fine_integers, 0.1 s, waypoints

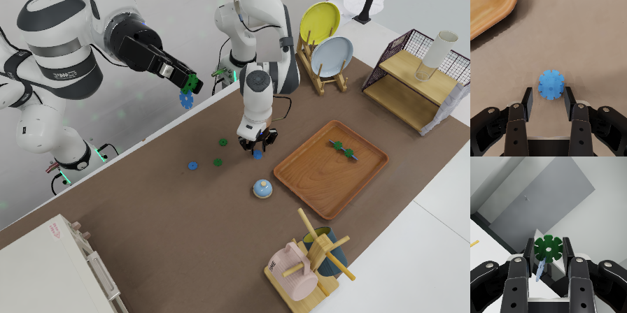R 564 -204 635, 100 6 6, 0 -68 74, 32. L 433 109 22, 3 4 -100, -44 -89 -5, 43. Camera 877 -376 957, -42 36 -83, 65 76 -1
56419,-20423,63523,16631,7952,18167,3244,43344,10866,2219,-30122,7061,-258,4256

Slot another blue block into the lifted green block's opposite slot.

56473,-20325,63594,16610,7913,18170,4,43514,10760,1619,-30151,7126,-254,4200
